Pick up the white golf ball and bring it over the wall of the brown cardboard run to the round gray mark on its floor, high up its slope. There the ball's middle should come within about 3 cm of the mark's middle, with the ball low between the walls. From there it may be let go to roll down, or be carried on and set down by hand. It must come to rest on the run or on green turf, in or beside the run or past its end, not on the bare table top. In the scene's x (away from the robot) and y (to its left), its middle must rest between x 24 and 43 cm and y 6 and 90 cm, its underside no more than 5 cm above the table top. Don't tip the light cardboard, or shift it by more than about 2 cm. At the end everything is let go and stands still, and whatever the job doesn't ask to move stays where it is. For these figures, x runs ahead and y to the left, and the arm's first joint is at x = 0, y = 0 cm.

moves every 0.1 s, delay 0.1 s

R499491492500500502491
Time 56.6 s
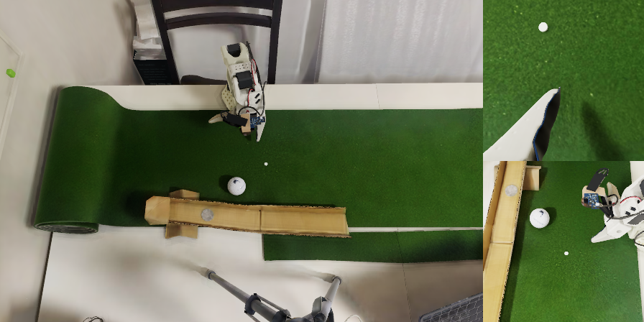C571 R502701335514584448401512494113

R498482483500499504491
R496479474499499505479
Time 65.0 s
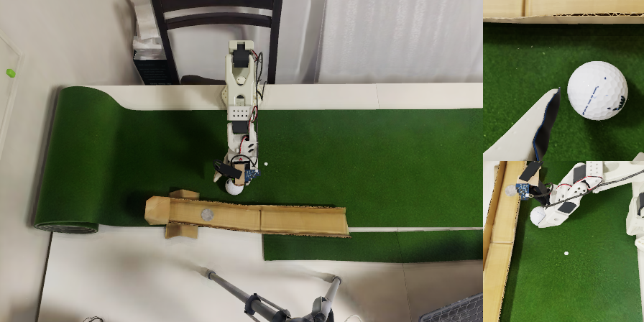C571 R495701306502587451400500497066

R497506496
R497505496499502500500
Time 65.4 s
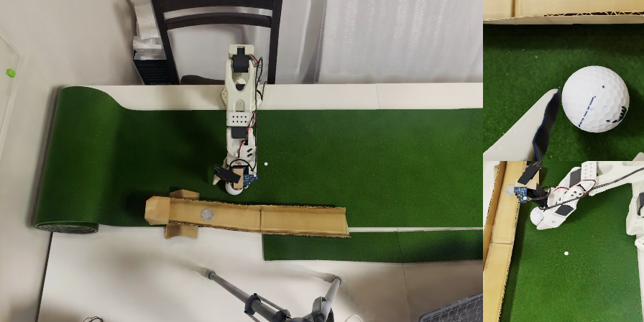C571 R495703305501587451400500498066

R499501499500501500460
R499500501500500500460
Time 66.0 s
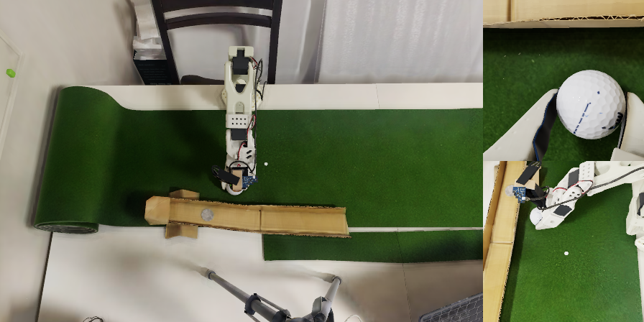C571 R494704304501587451400500498042

R496486498500502500490
R493471496500503500490
R481461488497508500490
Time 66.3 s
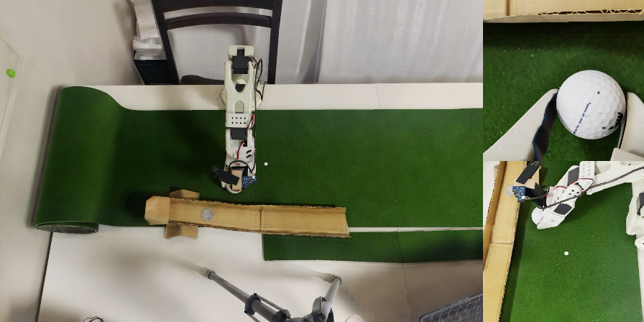C571 R493700305500589455400500500042

R472458483496512500490
R476473487498510500490
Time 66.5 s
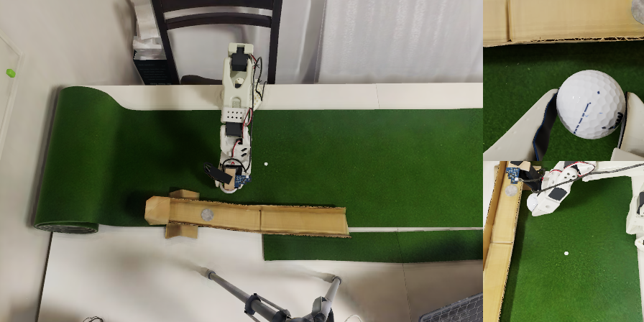C571 R487691302496588452400500509042

R485488492499505500490
R490495496500504500490
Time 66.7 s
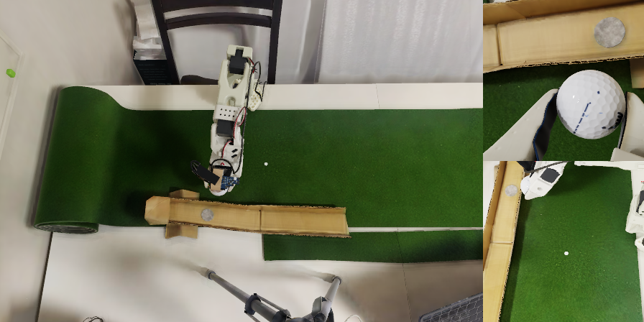C571 R485688300495587452401500512042

R491495495499504500490
R492496496
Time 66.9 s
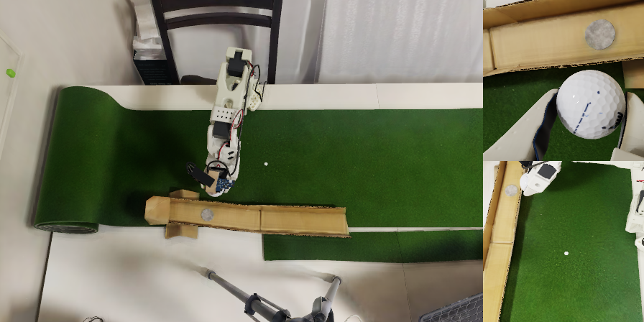C571 R483687299493587452401500515042

R492496497500503500490
R492496497
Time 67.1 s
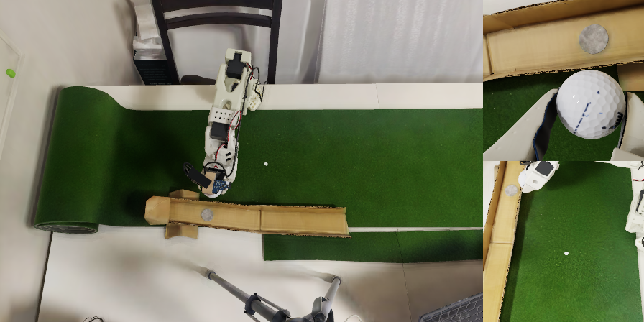C571 R482687299493588453401500516042

R497496497
R502497498498500500490
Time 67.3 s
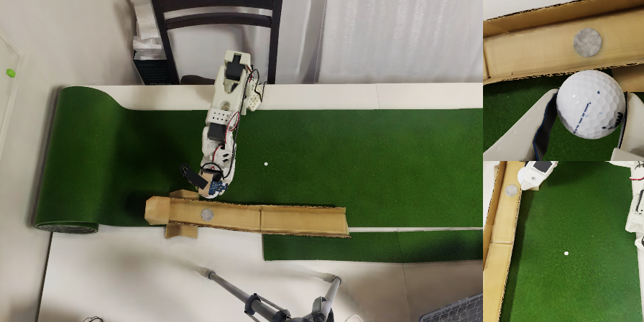C571 R481687298492588453402500518042

R502498499
R501499499
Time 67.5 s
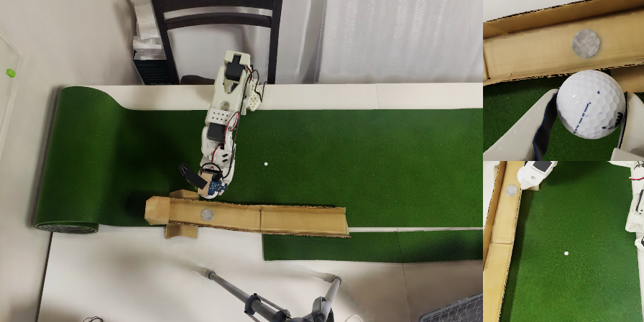C571 R480687298492588453402500518042

hold
R501498499
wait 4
R499500489499499501490
R496499477
R495505472498499501490
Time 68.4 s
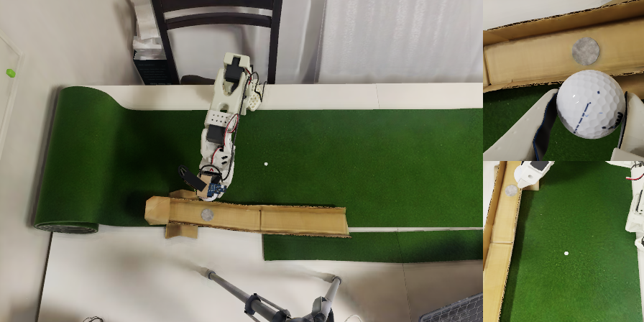C571 R480686294492587452402500518042

R496508475497499501490
R497507484
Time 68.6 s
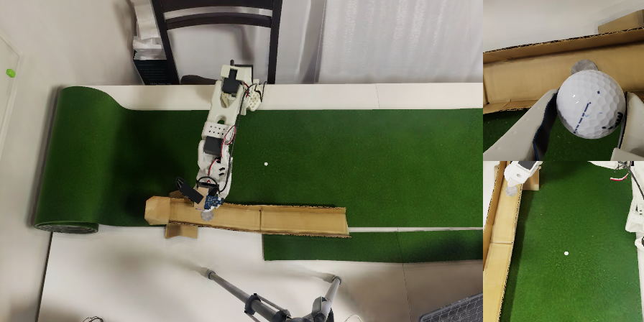C571 R479688290492587452402501518042

R499507490
R499511493
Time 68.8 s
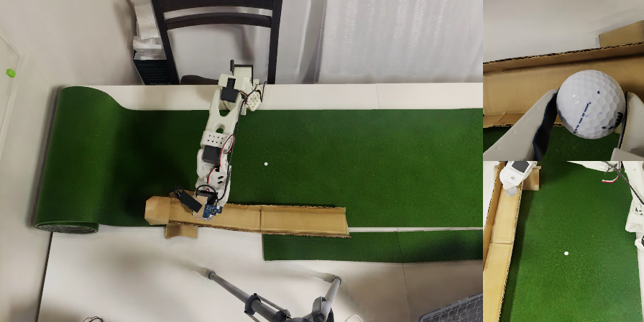C571 R478690287492587451402501518042

R500512495
R500509498
